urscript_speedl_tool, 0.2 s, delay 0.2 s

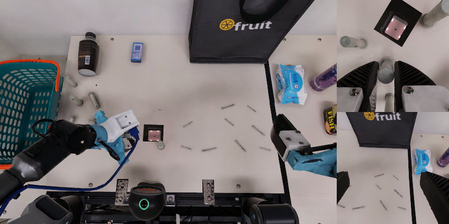R 259 359 90, -1 64 77, 100 -2 3, 96. L -137 637 108, 29 94 16, 50 -1 -87, 19. Camera 691, -1 96 29, 100 1 0

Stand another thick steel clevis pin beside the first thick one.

speedl(in_tool([0.000, 0.000, 0.000, 0.00, 0.00, 0.00]), a=5) # right
rq_move(0) # right
speedl(in_tool([0.029, 0.024, -0.024, -0.20, -0.07, 0.68]), a=5) # left
rq_move(255) # left
